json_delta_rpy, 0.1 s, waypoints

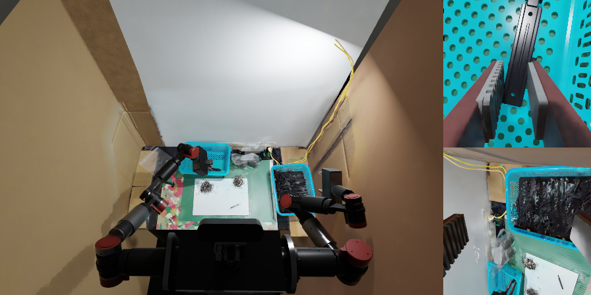R 339 -399 324, 55 -2 -84, -84 -2 -55, 70. L 551 107 23, 7 -41 -91, -100 -8 -4, 16. Camera -96 9 1381, 50 2 -87, 1 -100 -2

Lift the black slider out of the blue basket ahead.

{"right": {"position": {"x": 0.0, "y": -0.2, "z": 0.0}}, "left": {"position": {"x": 0.0, "y": 0.0, "z": -0.1}, "rotation": {"roll": 0.4, "pitch": 0.1, "yaw": -0.3}, "grip": 0.41}}
